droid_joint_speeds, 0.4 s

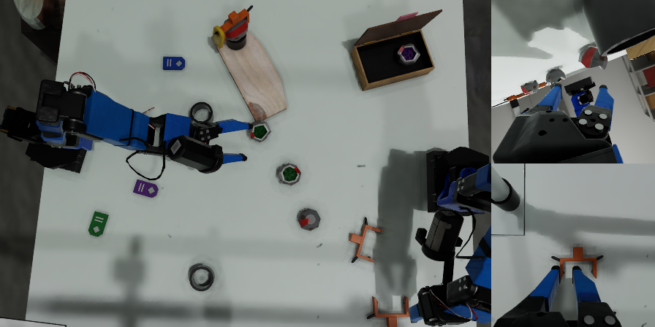R joints -76 -8 42 35 -69, -210 -271 78, -37 6 -93, -12 99 12, 16. L joints -10 19 49 -44 70, 19 26 52, 4 -91 -41, 93 -12 36, 45. Camera -118 1 722, 16 2 -99, 12 -99 0

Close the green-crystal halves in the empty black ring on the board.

[0.00, -0.01, 0.01, 0.00, 0.00, 0.85, -0.10, -0.34, 0.25, 0.27, -0.27, 0.59]
